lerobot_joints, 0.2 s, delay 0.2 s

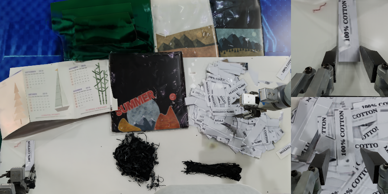R joints -43 45 -9 65 -7 7 -63, 399 -266 42, 1 50 -87, 100 -1 0, 47. L joints 107 -67 -54 -81 -20 6 23, 197 501 13, 64 3 -77, 4 -100 0, 33. Camera 102 71 1408, 25 0 -97, -1 -100 0
{"right_j1.pos": -43.1, "right_j2.pos": 45.3, "right_j3.pos": -9.2, "right_j4.pos": 64.6, "right_j5.pos": -6.9, "right_j6.pos": 7.4, "right_j7.pos": -63.5, "right_grip.pos": 46, "left_j1.pos": 106.8, "left_j2.pos": -67.4, "left_j3.pos": -53.7, "left_j4.pos": -81.5, "left_j5.pos": -19.9, "left_j6.pos": 6.1, "left_j7.pos": 23.2, "left_grip.pos": 32}

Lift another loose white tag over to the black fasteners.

{"right_j1.pos": -42.4, "right_j2.pos": 47.4, "right_j3.pos": -10.0, "right_j4.pos": 60.7, "right_j5.pos": -7.9, "right_j6.pos": 9.5, "right_j7.pos": -62.5, "right_grip.pos": 47, "left_j1.pos": 106.8, "left_j2.pos": -67.4, "left_j3.pos": -53.7, "left_j4.pos": -81.5, "left_j5.pos": -19.9, "left_j6.pos": 6.1, "left_j7.pos": 23.2, "left_grip.pos": 44}
